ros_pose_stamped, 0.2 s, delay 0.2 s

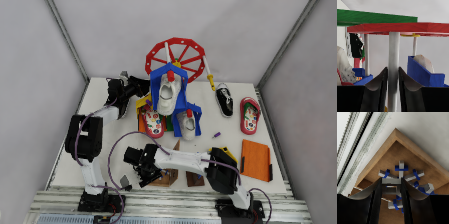R 118 88 58, -10 13 -99, 81 58 -1, 28. L 510 117 249, 71 -71 1, 3 5 100, 14. Camera -127 33 931, 57 0 -82, 3 -100 3
right_pose: {position: {x: 0.1184, y: 0.0880, z: 0.0578}, orientation: {x: -0.454, y: -0.887, z: -0.033, w: 0.076}}
right_gripper: {position: 0.0278}
left_pose: {position: {x: 0.5102, y: 0.1169, z: 0.2494}, orientation: {x: 0.642, y: 0.287, z: 0.254, w: 0.664}}
left_gripper: {position: 0.0142}

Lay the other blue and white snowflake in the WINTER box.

right_pose: {position: {x: 0.1203, y: 0.0906, z: 0.0339}, orientation: {x: -0.457, y: -0.886, z: -0.030, w: 0.076}}
right_gripper: {position: 0.0002}
left_pose: {position: {x: 0.5102, y: 0.1149, z: 0.2504}, orientation: {x: 0.642, y: 0.282, z: 0.257, w: 0.665}}
left_gripper: {position: 0.0000}
